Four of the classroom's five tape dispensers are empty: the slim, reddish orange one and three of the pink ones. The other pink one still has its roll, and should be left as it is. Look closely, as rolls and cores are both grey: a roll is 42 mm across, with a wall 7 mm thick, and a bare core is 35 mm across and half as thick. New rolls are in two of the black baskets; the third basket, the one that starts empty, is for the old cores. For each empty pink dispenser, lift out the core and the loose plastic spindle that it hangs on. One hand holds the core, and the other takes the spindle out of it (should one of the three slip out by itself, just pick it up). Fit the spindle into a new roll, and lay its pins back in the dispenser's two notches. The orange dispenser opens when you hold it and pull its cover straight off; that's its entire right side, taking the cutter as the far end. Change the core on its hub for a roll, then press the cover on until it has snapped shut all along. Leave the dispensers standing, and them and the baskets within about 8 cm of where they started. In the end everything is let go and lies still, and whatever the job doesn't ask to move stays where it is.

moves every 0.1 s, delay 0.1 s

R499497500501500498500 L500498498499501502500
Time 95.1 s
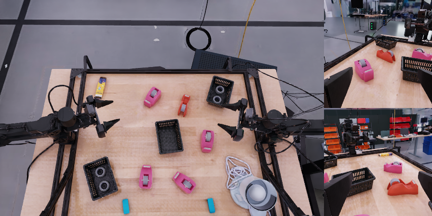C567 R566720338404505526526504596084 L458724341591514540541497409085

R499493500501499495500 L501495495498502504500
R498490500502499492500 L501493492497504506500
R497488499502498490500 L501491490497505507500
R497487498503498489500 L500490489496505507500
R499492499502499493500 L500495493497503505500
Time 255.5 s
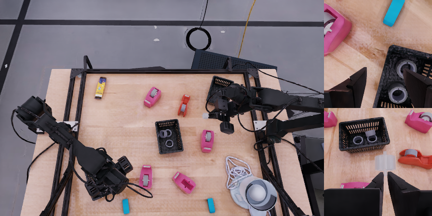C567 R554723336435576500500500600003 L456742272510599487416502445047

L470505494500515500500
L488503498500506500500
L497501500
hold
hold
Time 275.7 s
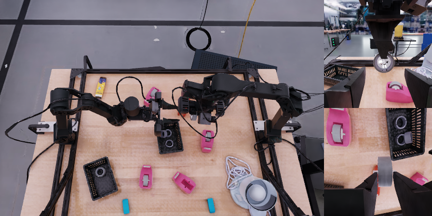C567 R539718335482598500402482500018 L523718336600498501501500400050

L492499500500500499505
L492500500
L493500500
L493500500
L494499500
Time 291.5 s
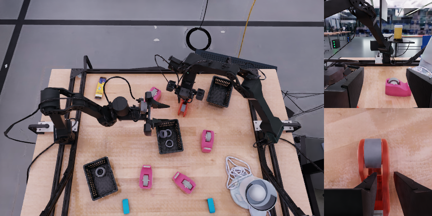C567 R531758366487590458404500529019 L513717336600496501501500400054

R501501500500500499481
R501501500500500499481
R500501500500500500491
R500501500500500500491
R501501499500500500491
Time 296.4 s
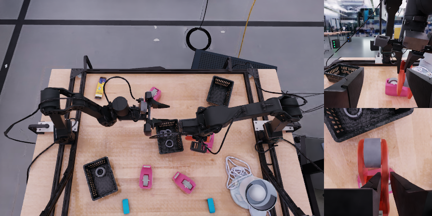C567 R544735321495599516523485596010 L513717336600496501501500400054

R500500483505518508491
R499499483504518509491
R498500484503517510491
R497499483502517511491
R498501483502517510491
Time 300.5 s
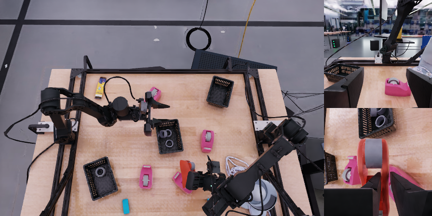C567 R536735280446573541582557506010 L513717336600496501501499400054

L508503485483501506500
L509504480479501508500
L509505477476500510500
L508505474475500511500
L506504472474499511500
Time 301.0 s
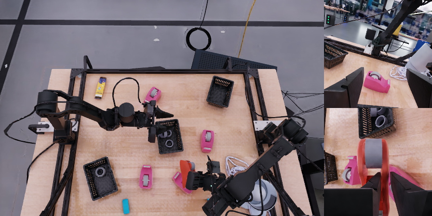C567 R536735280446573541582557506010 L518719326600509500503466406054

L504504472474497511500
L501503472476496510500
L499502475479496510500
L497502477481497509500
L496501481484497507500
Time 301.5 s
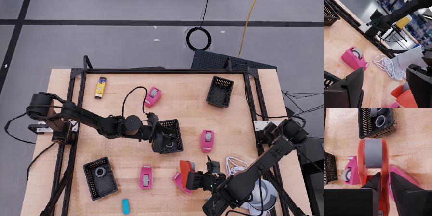C567 R536735280446573541582557506010 L519721312597526499517433428054

L497499486489497505500
L498500491494498503500
L499500497498499501500
hold
hold
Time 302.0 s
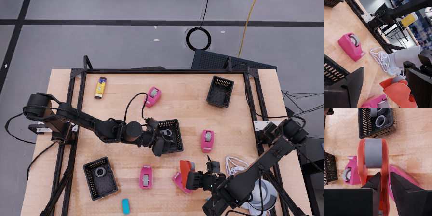C567 R536735280446573541582557506010 L518721307595532499524425438054

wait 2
L500501499498500501500
L503500495495499502500
L505502489492497504500
L507504484488495506500
L508505480485494508500
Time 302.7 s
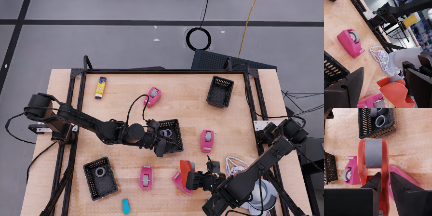C567 R536735280446573541582557506010 L519721304594535499529422445054

L508504476483493509500
L506505474483492509500
L505504473483491509500
L504504472483490509500
L502503472484490508500
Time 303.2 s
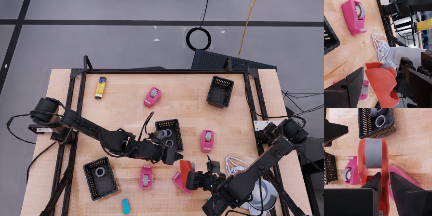C567 R536735280446573541582557506010 L523723292588548501547415474054

L500504475486490507500
L499501478488491505500
L498501481490492505500
L498501486493494504500
L499500492496496502500
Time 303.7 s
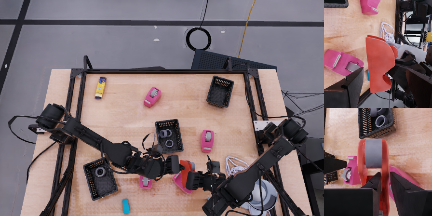C567 R536735280446573541582557506010 L523724280582557503557418501054

L500500497
hold
hold
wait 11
L503502499
L506505500
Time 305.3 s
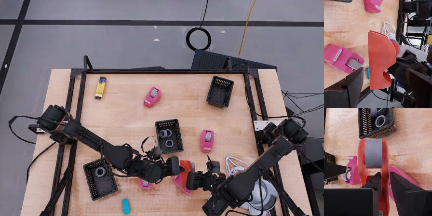C567 R536735280446573541582557506010 L523724279582558504558418504054

L509506499
L511507500
L510506499501500500500
L509505500
L509505500
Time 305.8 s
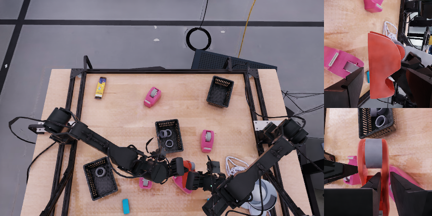C567 R536735280446573541582557506010 L527728279581558505558419503054

L508504500
L506503499
L504501500
L502501500
hold
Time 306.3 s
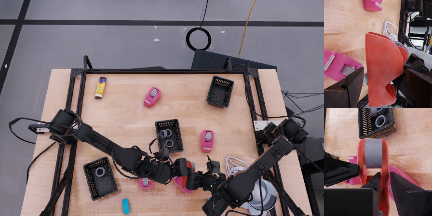C567 R536735280446573541582557506010 L530730279581558505558419503054

hold
L501499500500500499460
L501499500499500500460
L500500500500500500460
L500500500500500500460
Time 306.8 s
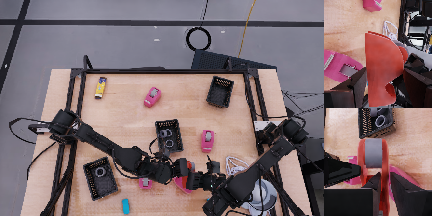C567 R536735280446573541582557506010 L530730279581558505558419503046

L500500500500500500460
L499499500
hold
L497498500
L495497500
L494496500
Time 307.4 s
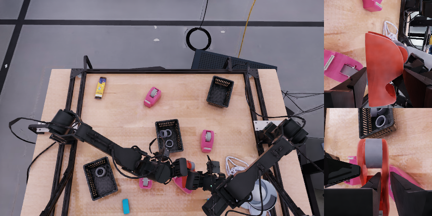C567 R536734280445573541582558506010 L529729279581558505558419503046

L494496499
L491494500
L488493500
L487491499
L487492500
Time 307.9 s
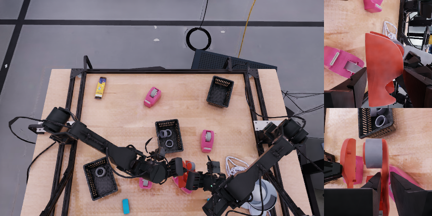C567 R537735279446573541582557506010 L525726279581558505558418503046

L491494499
L495497500
L496498501
L497498501
L498499500
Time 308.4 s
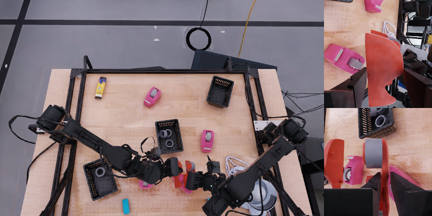C567 R536735280446573541582557506010 L522724279581558505558418503046

hold
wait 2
L500502502501500501490
L498508507504502505490
L495514514509505510490
L491521521513507514490
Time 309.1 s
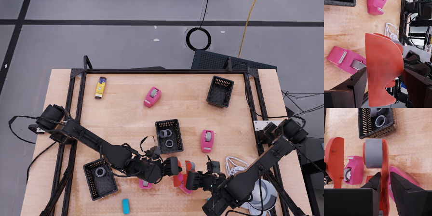C567 R536735280446573541582557506009 L521726281579561505561421499046

L486526526515509518490
L481528530515512522490
L476528533513514525490
L470525534512515527490
L465523532509515527490
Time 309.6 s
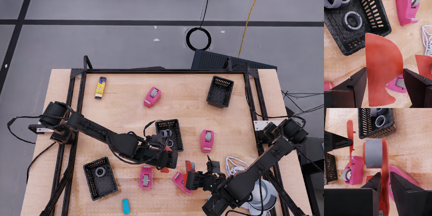C567 R536735280446573541582557506009 L511738295553584509582452470046

L461519531506515527490
L460514527503515526490
L461508523500514524490
L464504518498512521490
L470501513497509517490
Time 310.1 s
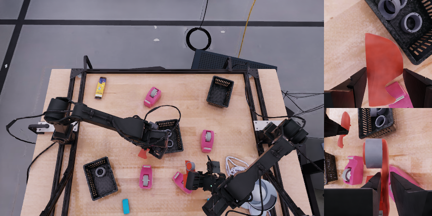C567 R536735280446573541582557506009 L491744309513599505584492447046

L477500509497507512490
L486500505498504507490
L495500501499502503490
hold
hold
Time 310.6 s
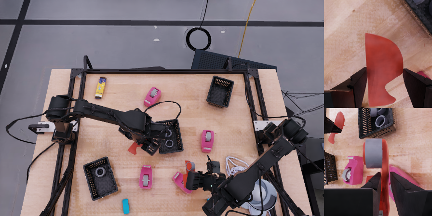C567 R536735280446573541582557506009 L483744312498600500580502440046

hold
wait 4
L500504500
L500509500
L499514500
L500515500
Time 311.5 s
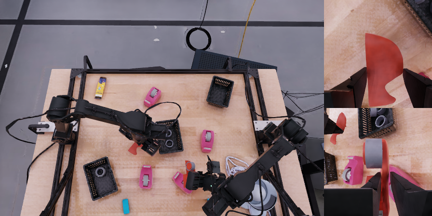C567 R536735280446573541582557506009 L483746312498600500580502440046

L500516500
L500515500499500499490
L500509500
L500510500
L500512500
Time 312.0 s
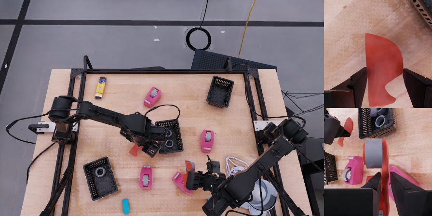C567 R536735280446573541582557506009 L483752312499600499580500440046

L500515500
L500514501
L500512501
L500510500
L500509500
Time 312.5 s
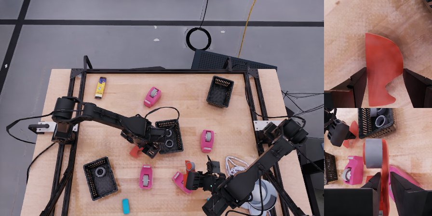C567 R536735280446573541582557506009 L483759312499600499580500440046

L500508500
L499507501
L499504500
L499502500
hold
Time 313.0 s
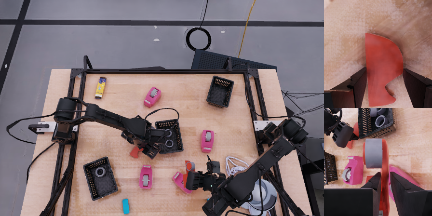C567 R536735280446573541582557506009 L483762312499600499580500440046

hold
L499501501500500500514
L499501501500500500511
L500500500500500500509
hold
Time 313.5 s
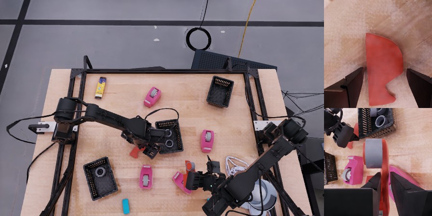C567 R536735280446573541582557506009 L483762312499600499580500440055

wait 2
L500494500
L500489500
L500485500
L499485500
L500485500
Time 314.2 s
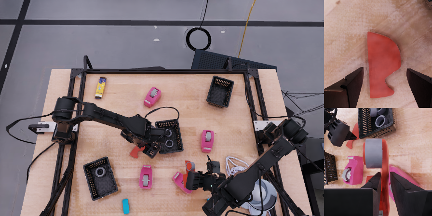C567 R536735280446573541582557506009 L483758312499600499580501440056

L500485500
L499485500
L500490500
L500491500
L500488500
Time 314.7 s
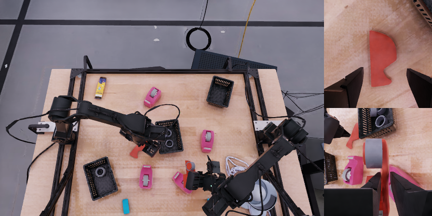C567 R536735280446573541582557506009 L483751312499600499580500440056

L499484500
L500484500
L500484500
L500485500
L499485500500501500495
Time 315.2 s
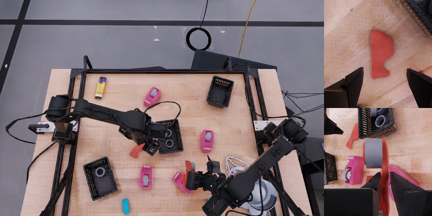C567 R536735280446573541582557506009 L483744312499600499580500440056

L500485500500500500495
L500485500
L500485500
L499486501
L500487500
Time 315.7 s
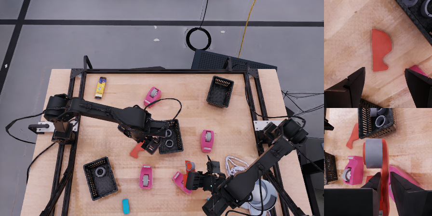C567 R536735280446573541582557506009 L483737312498600499580501440051

L500488500
L500493500
L499498500
hold
hold
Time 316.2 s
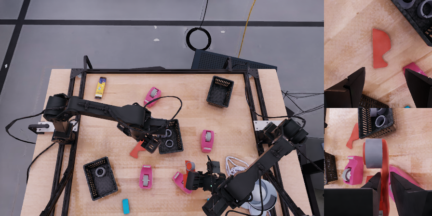C567 R536735280446573541582557506009 L483733312499600499580501440051

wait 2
L502500499500500499500
L507501498500498497500
L515503495500496493500
L522505492500494489500
L528505489499492487500
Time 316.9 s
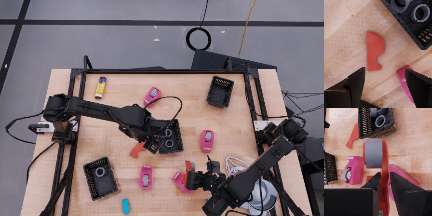C567 R536735280446573541582557506009 L487734310505600499582495443051

L532503487498491484500
L535501485496490482500
L537499482495489481500
L537495480493488480500
L536493478491488480500
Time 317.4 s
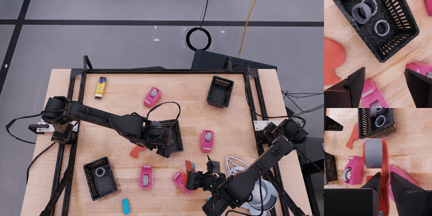C567 R536735280446573541582557506009 L504735303535594498585467459051

L534490477489488480500
L531487477488489480500
L527484477487490481500
L523483478487492483500
L518483480487493485500
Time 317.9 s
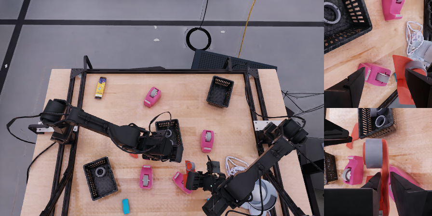C567 R536735280446573541582557506009 L520730292566575492573434484051

L514484483488494487500
L510486486489495490500
L507490490492497493500
L504494493495498496500
L502498498
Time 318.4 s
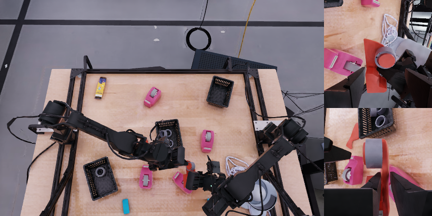C567 R536735280446573541582557506009 L526723285579559487560420502051

hold
hold
hold
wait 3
L503502501
L506506500501500500500
